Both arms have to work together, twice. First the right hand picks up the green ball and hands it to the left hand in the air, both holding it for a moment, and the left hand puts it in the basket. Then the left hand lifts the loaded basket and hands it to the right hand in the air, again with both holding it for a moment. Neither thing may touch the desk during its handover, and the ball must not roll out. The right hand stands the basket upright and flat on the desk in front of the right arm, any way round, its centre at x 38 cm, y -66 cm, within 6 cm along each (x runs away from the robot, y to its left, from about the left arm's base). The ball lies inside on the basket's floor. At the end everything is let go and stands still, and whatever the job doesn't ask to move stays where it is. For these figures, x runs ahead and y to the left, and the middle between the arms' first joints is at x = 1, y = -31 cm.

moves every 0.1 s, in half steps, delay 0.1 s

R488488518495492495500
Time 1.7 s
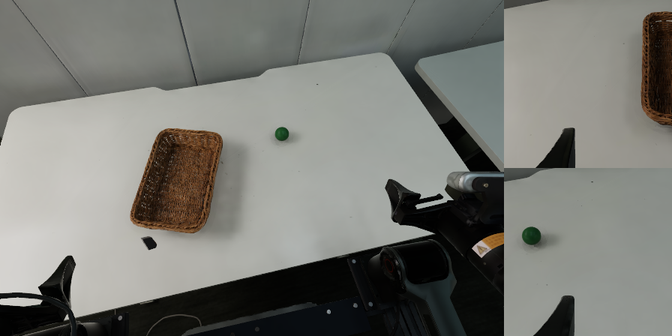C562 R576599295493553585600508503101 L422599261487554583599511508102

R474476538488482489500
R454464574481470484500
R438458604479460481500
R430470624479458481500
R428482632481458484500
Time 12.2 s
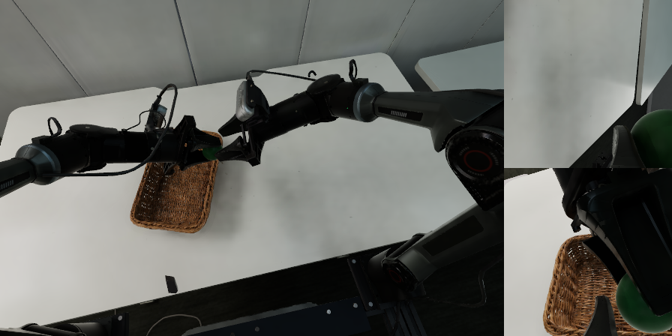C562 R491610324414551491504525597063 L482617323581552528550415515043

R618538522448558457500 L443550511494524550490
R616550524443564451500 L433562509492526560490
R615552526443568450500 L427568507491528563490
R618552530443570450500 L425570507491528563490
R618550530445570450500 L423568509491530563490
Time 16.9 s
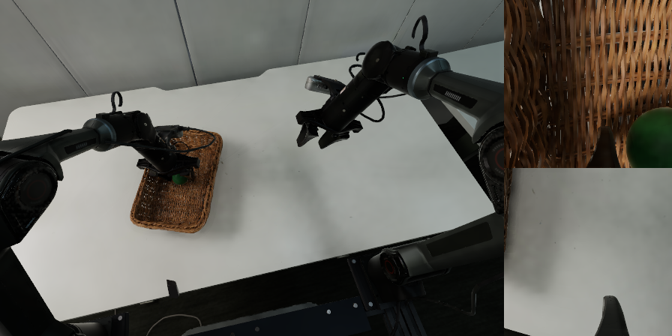C562 R537626334460592493590540516055 L454658326521598498597479489062

L479388502501500496500
L441408510502500490500
L405440513501500484500
L385474513500502480500
L383488515499502477500
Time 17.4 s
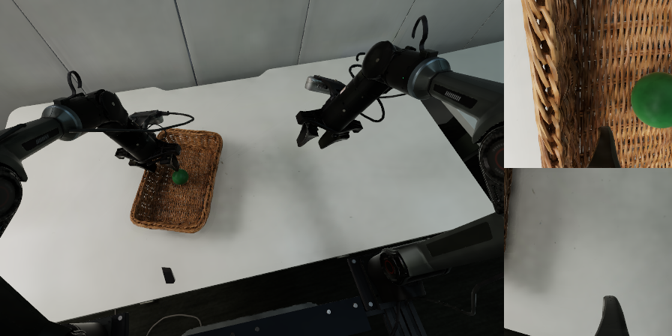C562 R537626334460592493590540516055 L442645327529596497595471491062

L403494513500504480492
L423500509498504481492
L458496504498504489500
L483492503499504494500
L500490502
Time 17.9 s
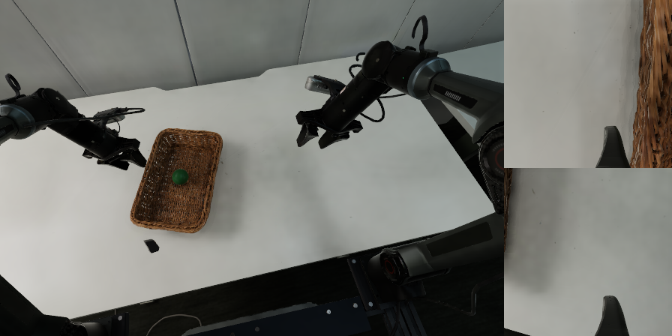C562 R537626334460592493590540516055 L426646329538592497592462491054

L502490502
L502492502
L500492500
L500494500
L500496500
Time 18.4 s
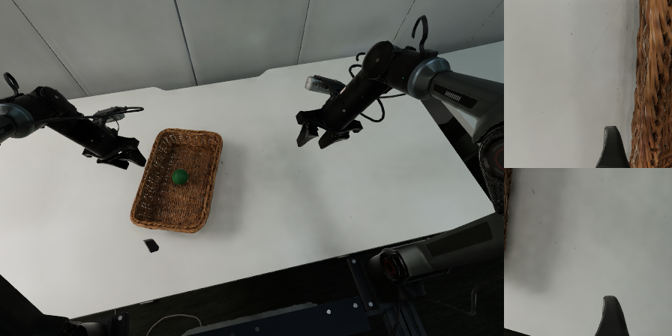C562 R537626334460592493590540516055 L427645329539592496591461490054

hold
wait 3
L512518500
L525538499
L533560499
L538576495
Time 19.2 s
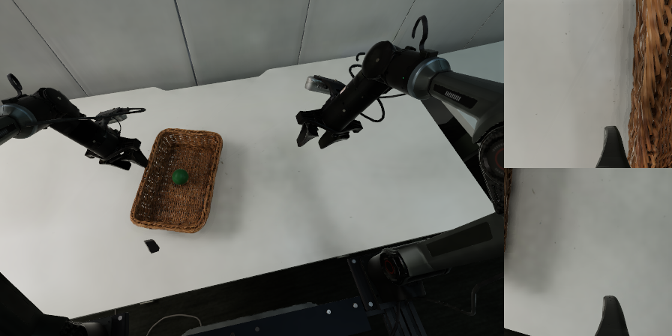C562 R537626334460592493590540516055 L429648329540592496591460490054

L531568496
L525554497
L515534497
L511522496
L507514497500502500460
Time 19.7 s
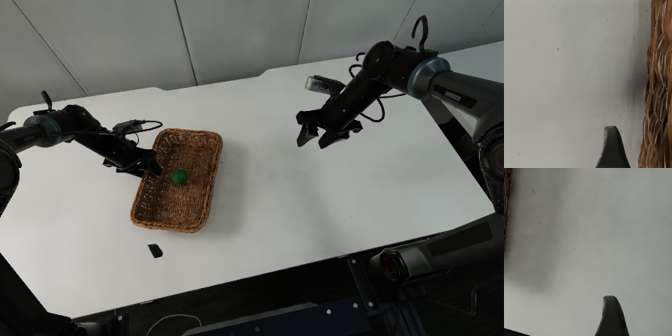C562 R537626334460592493590540516055 L433657329540592497591460490054

L505510497500502500460
L505510497500502500461
L505508497500500502480
L503506496500500502487
L503506496500500502487
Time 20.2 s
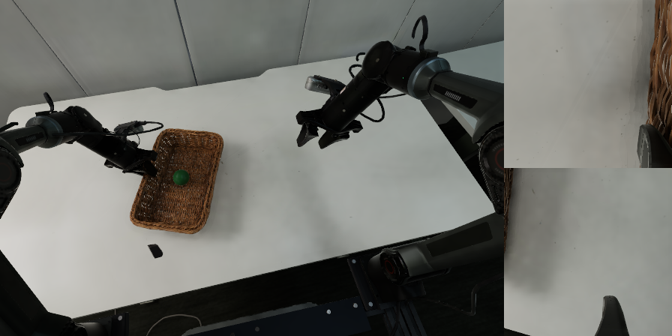C562 R537626334460592493590540516055 L434658329540591496591460489014

L503506495498500502487
R496500499 L505488495
R492500498 L505470495
R485498495 L524446493500496500490
R481498494 L538426492500494500490
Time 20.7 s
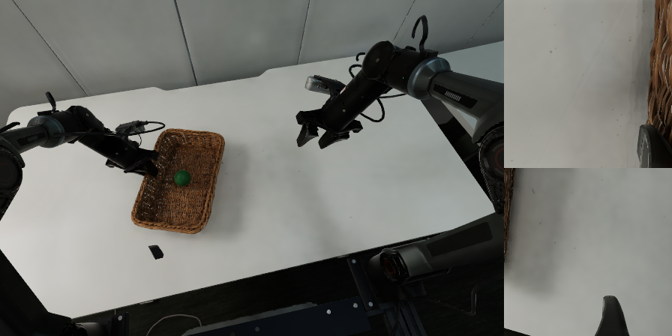C562 R537626334460592493590540516055 L435657329539592496591460490014

R475498493 L570426488500488498490
R473496494 L591438484498484498490
R469494494 L604452482498480498490
R467494493 L608458490501476496490
R469496494 L609458496505474497490
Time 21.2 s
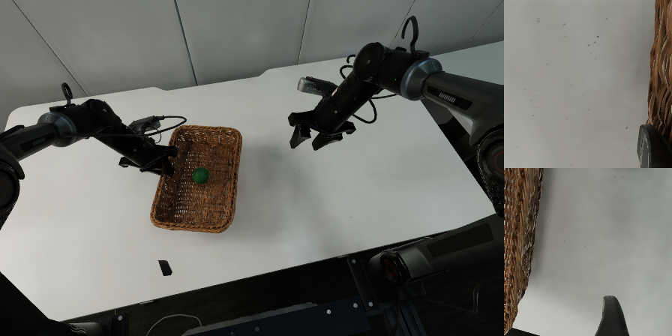C562 R532625332461592492590540516055 L453648324539592497592461498014

R470496496 L609456498505474497490
R474496497502502502500 L602456501505476495490
R476496495 L594456501505476495490
R480496496 L575460503505480497490
R480496496 L560462506505482497490
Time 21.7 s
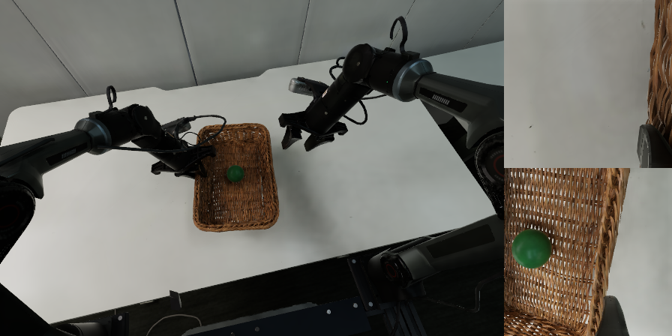C562 R528625331460592492590540516055 L475644321539592501591461511014

R484496497 L532468513507488497490
R488498498 L514468521509494498490
R492498500 L503468525511496496490
R494498501 L501468525511496496490
R494498499 L499470522511498498490
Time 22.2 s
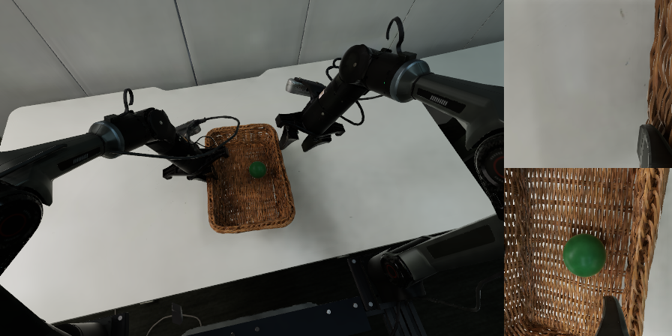C562 R527624331460591493590540515055 L478644319539592501591462515014

R494498499 L499470522511498498490
R494498499 L500474520509498498490
R496498499 L499484514507498497490
L498492508
L497498504
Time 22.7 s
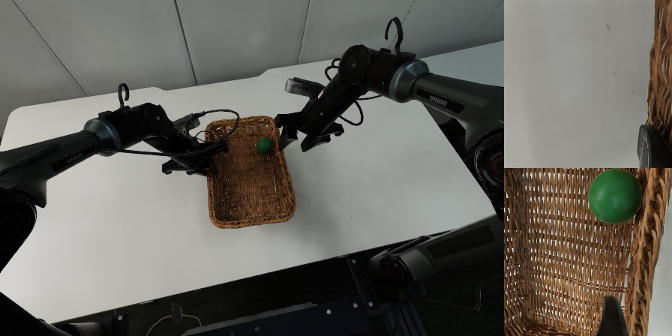C562 R526624331460591493590540515055 L479640322540592506591460514014

hold
hold
hold
hold
R493526493
R486550487
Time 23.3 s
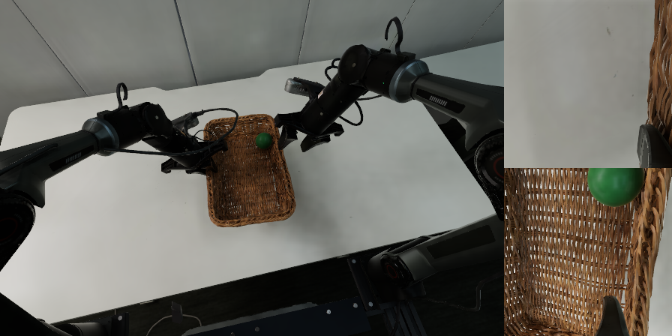C562 R525625331460591493590541515055 L478640323540592506591460514014

R477576483
R471590484
R473578490
R479560494
R489536496
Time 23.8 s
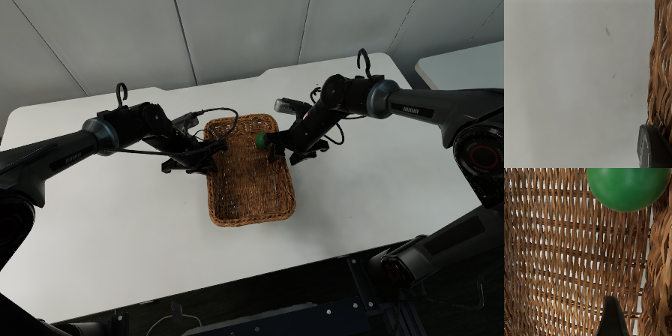C562 R520639329460591494590541514055 L478640323540591506590460514014

R497522495
R501514494500498498460
R504510493498498498460
R504510493498498498461
R506510493498498498480
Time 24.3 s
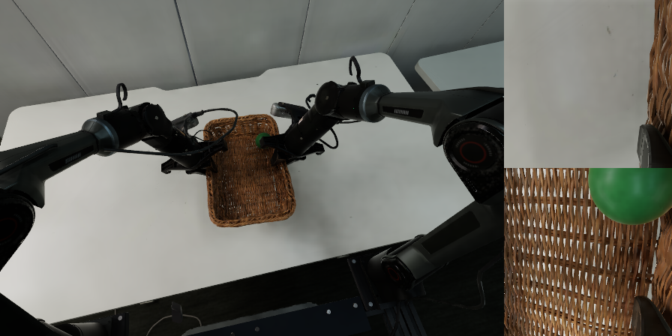C562 R519641329460591495590541515013 L478640322540591506590460514014

R502506490498498500488
R502504492498498500488
R502504492498498500488
R501502494
R501502496
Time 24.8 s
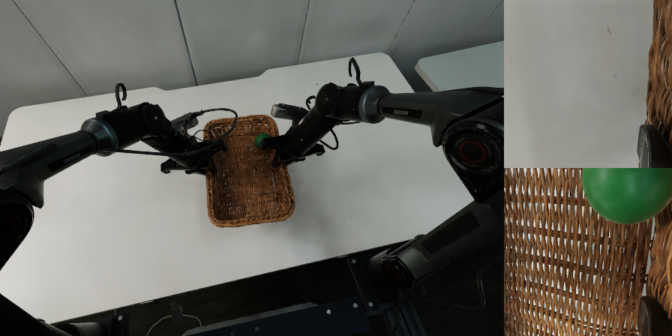C562 R519642329460591495590540515013 L478640322540592506591460514014

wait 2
L502500500500500500535
L502500500500500500535
L502500500500500502526
R499496504 L498502502500500502507
R499494506
R499494506 L494504499
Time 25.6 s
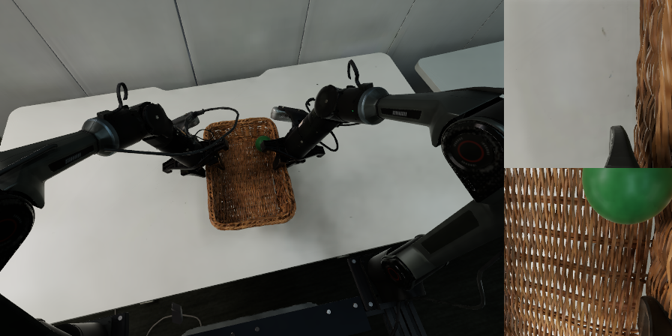C562 R520642328460592494590540515013 L479640323540591507590459514048

R499496504 L494504499
R499496504 L486484497
R499496504 L478466496
R499496504 L459436492
R499496504 L442416486
R520498512500506500490 L411428476498500502506
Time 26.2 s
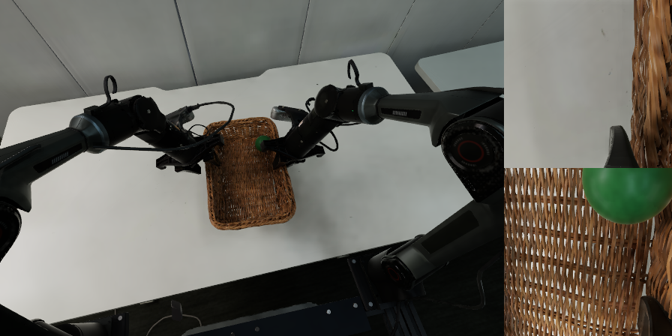C562 R520642328460592494590540515013 L474632323540591508590459513048

R539502518500512500490 L388450469498500502506
R573506531500518500490 L379474463
R597510536500522500490 L378488457495504503500
R612514539500524500490 L404494460494506501500
R616514540500526500490 L430496465494506501500
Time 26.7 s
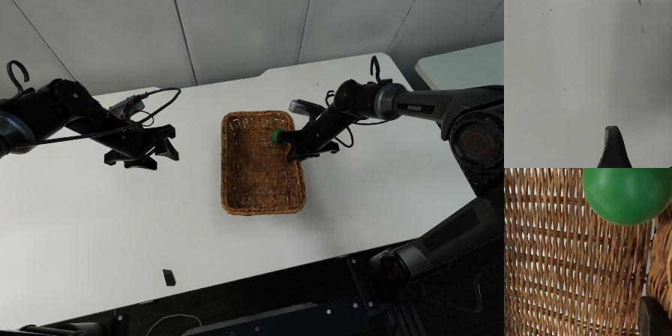C562 R534643335460591499591540503013 L450623319539592509590460515053

R618514541500526500490 L462498474496504499500
R617514538498526500490 L486500479
R617518536498526500490 L497502483
R616518540498526500490 L501504486
R616516542498526500490 L501504486
